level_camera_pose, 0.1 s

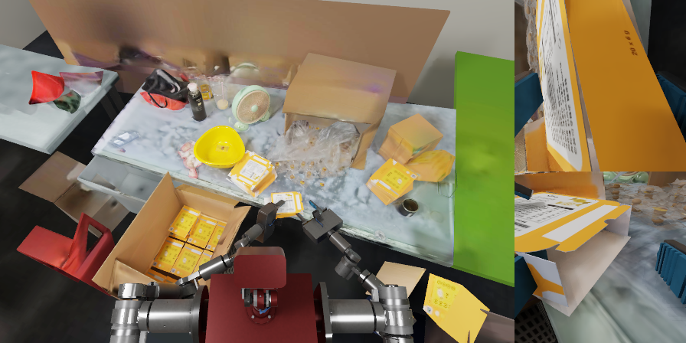R 178 1242 641, -54 23 81, 83 0 56, 74. L 71 1248 635, 53 48 70, -15 86 -48, 74. Camera 1264, -2 83 56, 100 3 0
R545811410446523581583500556074 L518812409553548570485586452074

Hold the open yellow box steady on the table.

R545811410446522581583500556074
